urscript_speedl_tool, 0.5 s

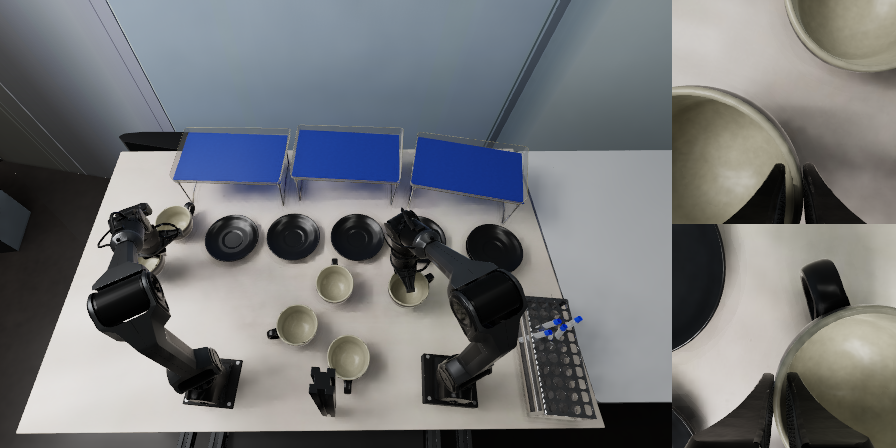R 178 894 382, 17 98 1, 10 -1 -99, 8. L -474 893 435, -6 99 15, 90 -1 43, 8. Camera 986, 0 86 50, 100 0 0

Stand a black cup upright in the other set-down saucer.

speedl(in_tool([-0.047, -0.037, -0.020, 0.14, 0.00, -0.70]), a=5) # right
rq_move(255) # right
speedl(in_tool([0.001, 0.127, -0.039, -0.03, -0.01, 0.21]), a=5) # left
rq_move(255) # left
